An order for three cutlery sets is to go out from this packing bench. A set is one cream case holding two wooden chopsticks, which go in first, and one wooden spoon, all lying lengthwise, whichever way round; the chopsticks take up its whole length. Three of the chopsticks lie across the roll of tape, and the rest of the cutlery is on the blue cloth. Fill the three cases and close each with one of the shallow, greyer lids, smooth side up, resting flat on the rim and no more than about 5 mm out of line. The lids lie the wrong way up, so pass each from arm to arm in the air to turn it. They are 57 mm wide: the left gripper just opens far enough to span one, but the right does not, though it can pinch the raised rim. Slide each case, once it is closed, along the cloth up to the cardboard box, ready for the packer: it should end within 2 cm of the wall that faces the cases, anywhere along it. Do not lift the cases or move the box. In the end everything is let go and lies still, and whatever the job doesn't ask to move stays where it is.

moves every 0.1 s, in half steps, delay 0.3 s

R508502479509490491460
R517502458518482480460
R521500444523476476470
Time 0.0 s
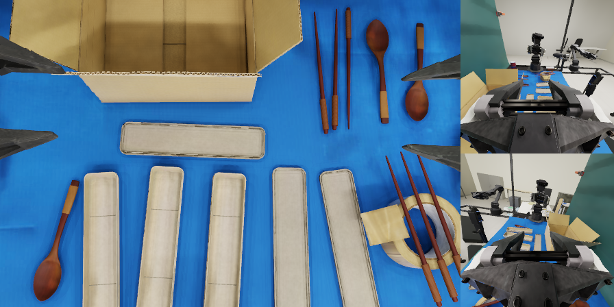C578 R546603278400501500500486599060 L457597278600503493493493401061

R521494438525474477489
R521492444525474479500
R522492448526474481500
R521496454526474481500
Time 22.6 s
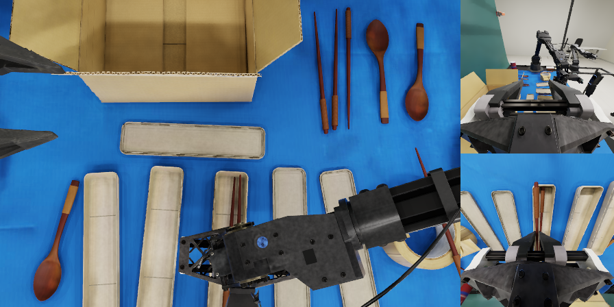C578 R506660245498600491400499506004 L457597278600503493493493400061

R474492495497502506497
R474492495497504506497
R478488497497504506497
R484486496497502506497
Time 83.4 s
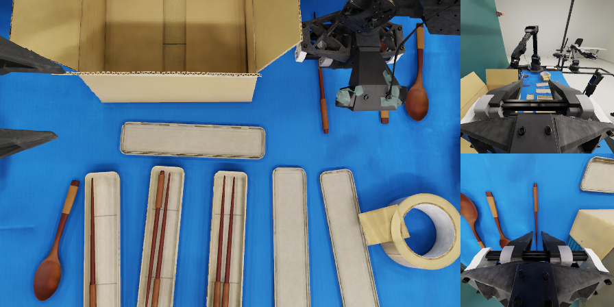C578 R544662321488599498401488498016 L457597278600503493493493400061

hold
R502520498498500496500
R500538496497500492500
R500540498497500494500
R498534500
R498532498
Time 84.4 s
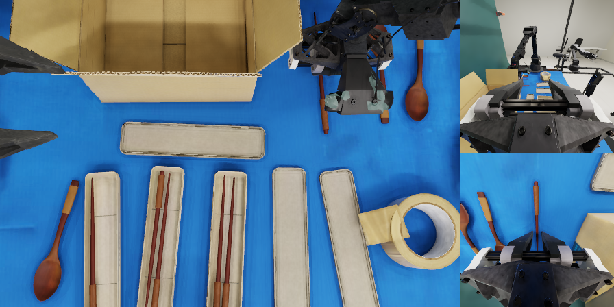C578 R543671321493600496400492499016 L457597278600503493493493400061

R502504496
R502504496500500498484
R502504496500500498484
R502504496500500498495
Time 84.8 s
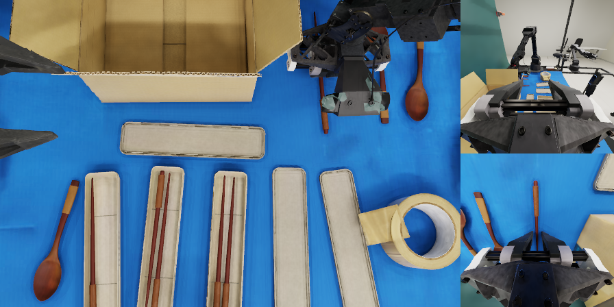C578 R543671321493600496400493499016 L457597278600503493493493400061

R504504496
R502504496
R500504496
R502504496
R502504496
R513458493502498504496
R525414493503500506496
R526412465503500508496
R525438440503500506496
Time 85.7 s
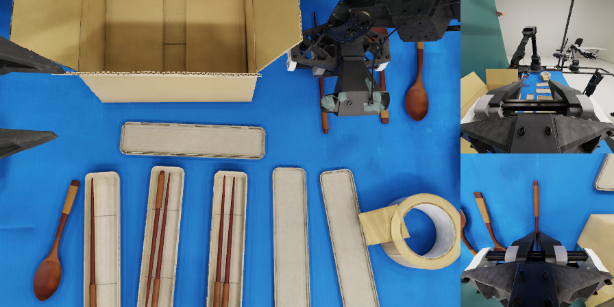C578 R544670321493600496400493499005 L457597278600503493493493400061

R521464424502498504496
R514478415500496504496
R512488413498498504496
R508494410498500504496
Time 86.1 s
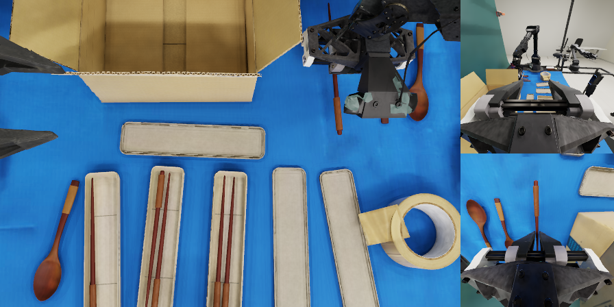C578 R546658314488599498401488499005 L457597278600503493493493400061

R507496436
R503496436500498504496
R500498430500500504496
R496498415499498506496
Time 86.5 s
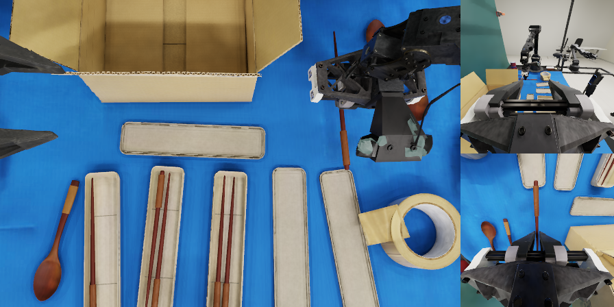C578 R547656300486599497401486498005 L457597278600503493493493400061

R499500437
R488500446500498504496
R472500444497500506496
R457500433497498506496
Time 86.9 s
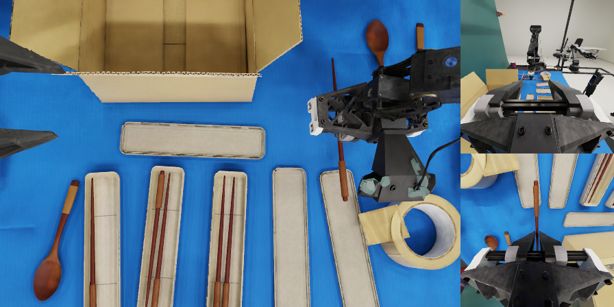C578 R545656289483598496401483498005 L457597278600503493493493400061

R464496450499498506496
R454496459499498506496
R440496463499500508496
R426496457497500510496
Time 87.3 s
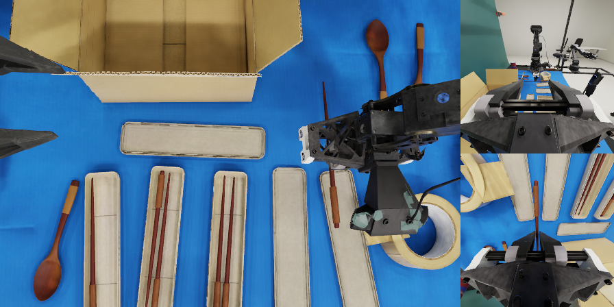C578 R540656280481598495402481498005 L457597278600503493493493400061

R445496468499498508496
R445494472499500508496
R433496470497500508496
R420494465497500510496
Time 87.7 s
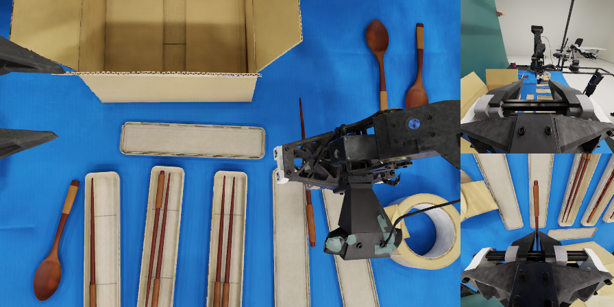C578 R531656274477597495403477498005 L457597278600503493493493400061

R442492475497500508496
R441492471497500510496
R431492470497500510496
R420490465497500512496
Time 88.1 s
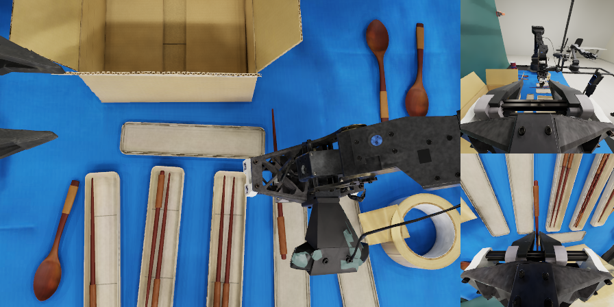C578 R520657270474596494403474498005 L457597278600503493493493400061

R443492473497500508496
R441490473497500508496
R431488470497500510496
R420488465497500512496
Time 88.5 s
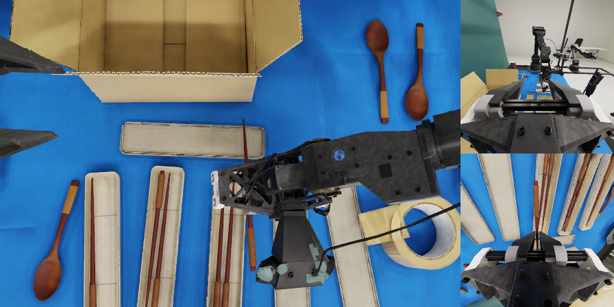C578 R509657266470595493405470498005 L457597278600503493493493400061

R445488472499500508496
R443486471499500508496
R433484468497500510496
R420484463497500512496
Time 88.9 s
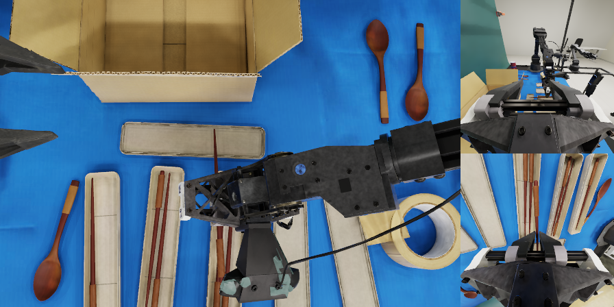C578 R498658262467594492406467499005 L457597278600503493493493400061

R441482469497500510496
R441482471497500510496
R431480468497500512496
R420478465497502512496
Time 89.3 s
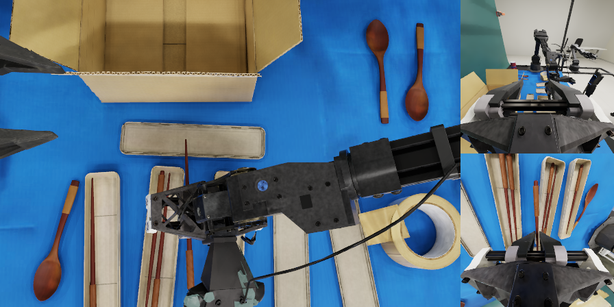C578 R487659259464593492407464499005 L457597278600503493493493400061

R443478471497500510496
R441478469497500510496
R431476468497500512496
R424478463497500512496
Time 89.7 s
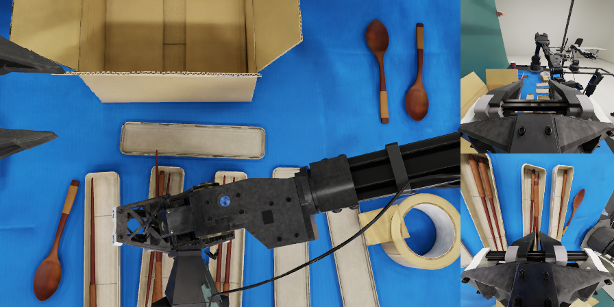C578 R476659255461592491408461499005 L457597278600503493493493400061

R443476467497500510496
R455482471497500510496
R459484475497500510496
R461486475497500510496
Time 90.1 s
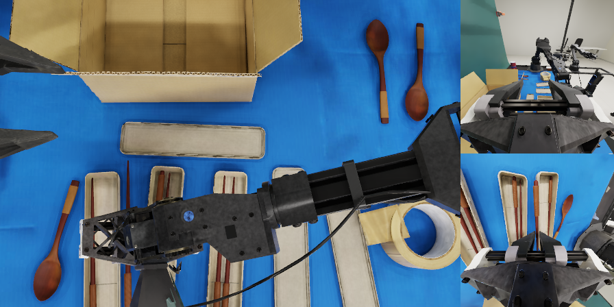C578 R466661251458590490409458499005 L457597278600503493493493400061

R467480476497500510496
R472478479497502508496
R476476481497500508496
R478472481497500508496
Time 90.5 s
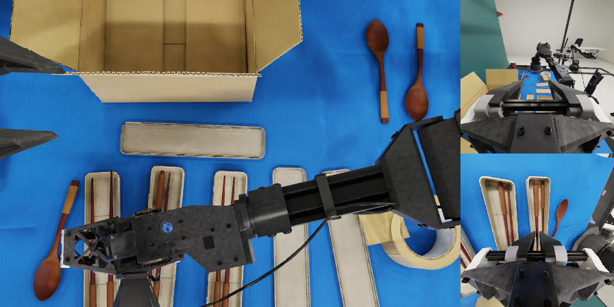C578 R460664248457589489410456499005 L457597278600503493493493400061

R478472481497500508496
R478472481497500510496
R480472482497500510496
R484468482497500508496
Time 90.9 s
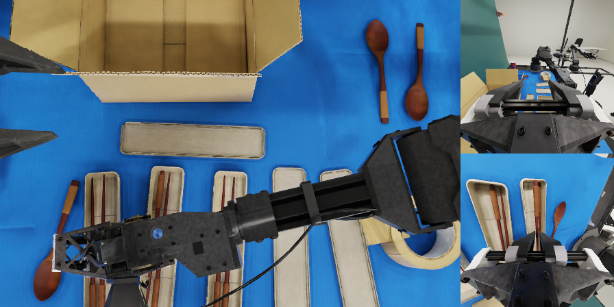C578 R457665247456589489410456500005 L457597278600503493493493400061

R490464485497500508496
R491464489497500506496
R493462489497500508496
R493464487497500508496
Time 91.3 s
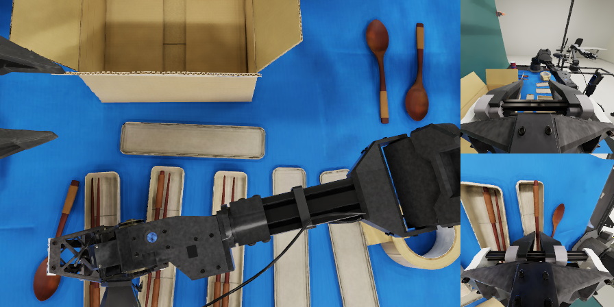C578 R455667246456589489411455500005 L457597278600503493493493400061

R493464489497500508496
R497466490
R497466492
R498474498
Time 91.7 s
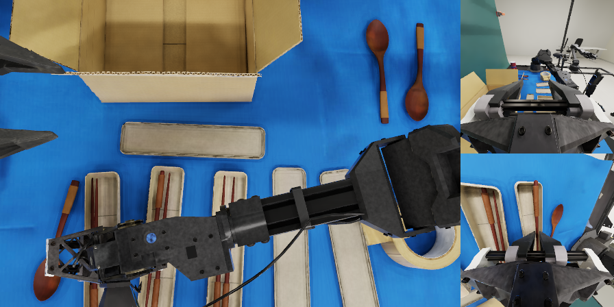C578 R455666246455588489411454500005 L457597278600503493493493400061

R500486500
R500494502
hold
hold
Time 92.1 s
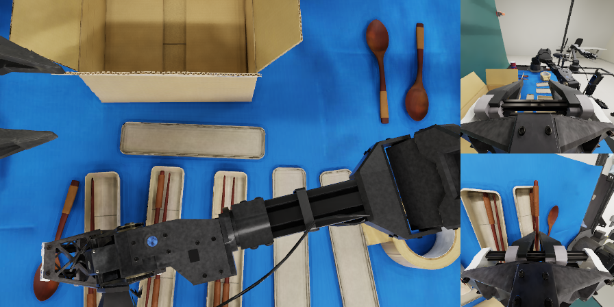C578 R454662245453587488412452500005 L457597278600503493493493400061

hold
R500518504500502498496
R501536506501502494496
R501540508
R501546506
R498536520
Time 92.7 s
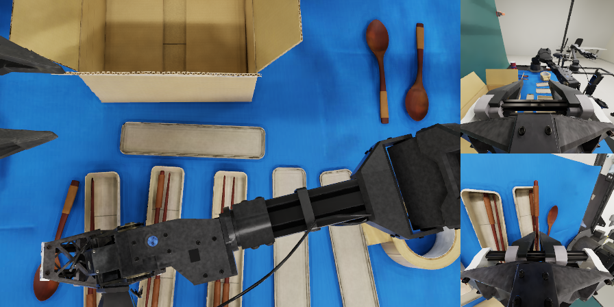C578 R454663244453587488412453501005 L457597278600503493493493400061

R499536528501500494496
R501532524503500494496
R504534521503500494496
R501534512508500497496
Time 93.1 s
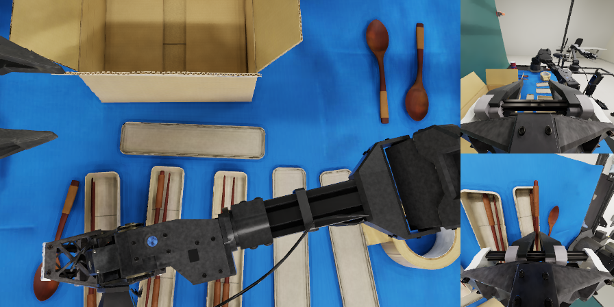C578 R454664245453587487412453501005 L457597278600503493493493400061

R503544506516498498496
R504540502512498497496
R505536494506498497496
R507538491505498494496
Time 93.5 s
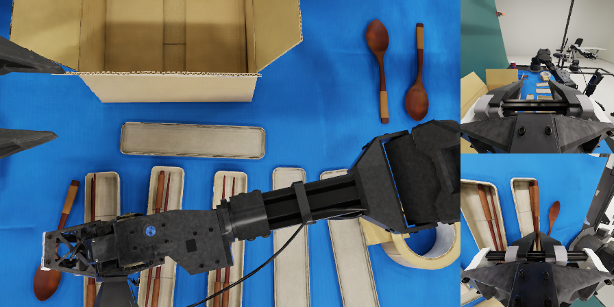C578 R454665248453588491412453500005 L457597278600503493493493400061

R507536489
R505534489
R503528492
R503526494502498498514
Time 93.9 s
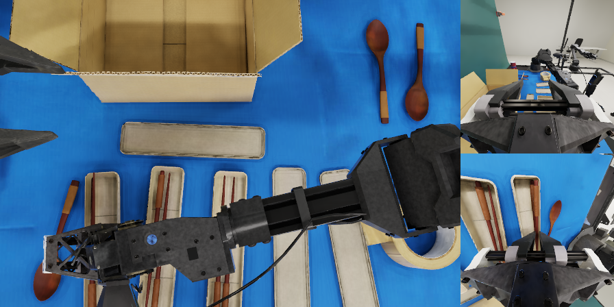C578 R454666248453588493412453499005 L457597278600503493493493400061

R500524498500500498506
R502526498
R504526500
R502520500
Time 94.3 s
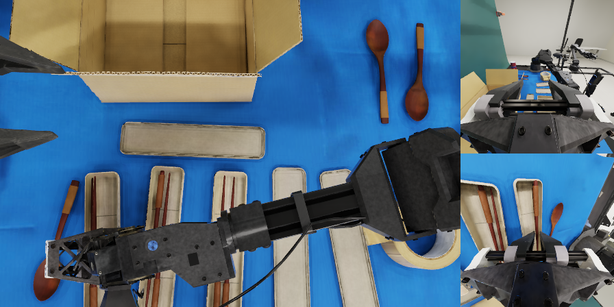C578 R454666246453588493412453498013 L457597278600503493493493400061

R500514498
R500506500
hold
hold
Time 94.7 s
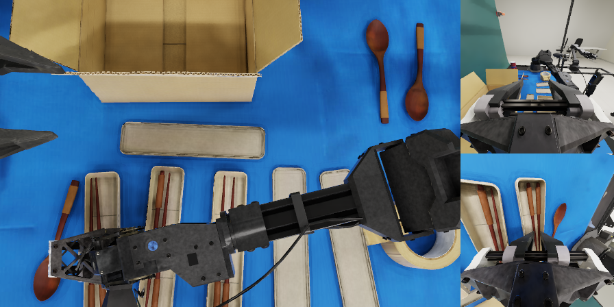C578 R455669247455589493411454498010 L457597278600503493493493400061

R502472498
R506444499
R523416509500500502511
R538394516500500502511
R558414525500500500507
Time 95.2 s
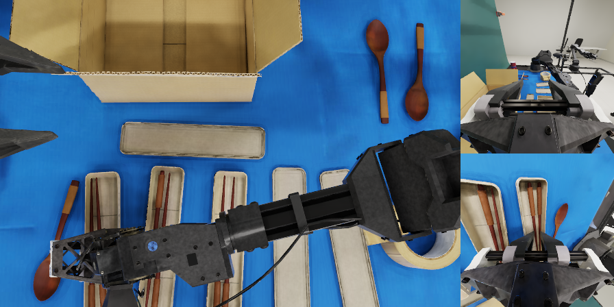C578 R456669247456590494410456498010 L457597278600503493493493400061

R573452535
R578476539500500496500
R554486534
R554486536502502496500
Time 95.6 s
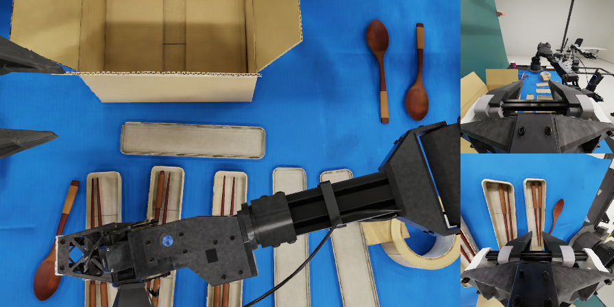C578 R464658249457590494410457497021 L457597278600503493493493400061

R566490542503502494500
R577486545503502494500
R554486536
R556488537500500496500
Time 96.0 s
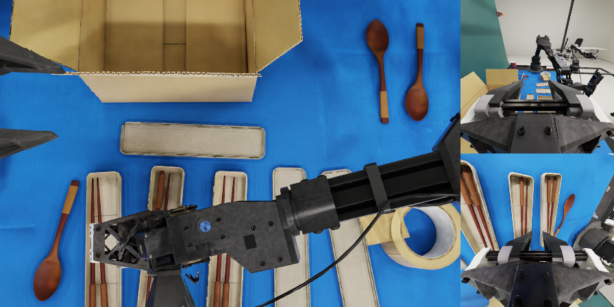C578 R475657253460591495409460497021 L457597278600503493493493400061

R568494540503500494500
R579494545503502494500
R556494535
R556498537501500494500
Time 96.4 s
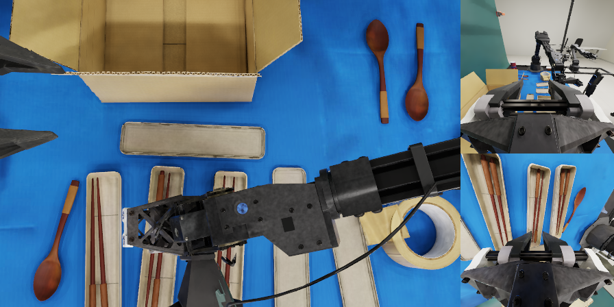C578 R485655257462593495407462498021 L457597278600503493493493400061

R570500540501500492500
R581500548501502492500
R558500535
R561502533503500494500
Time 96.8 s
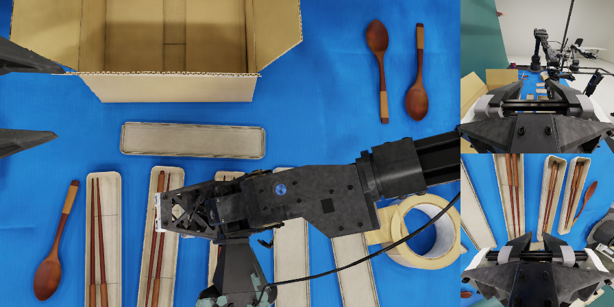C578 R496654262465594496406465498021 L457597278600503493493493400061

R572506536503500492500
R584502542503500490500
R562506535501502492500
R563508533501502492500
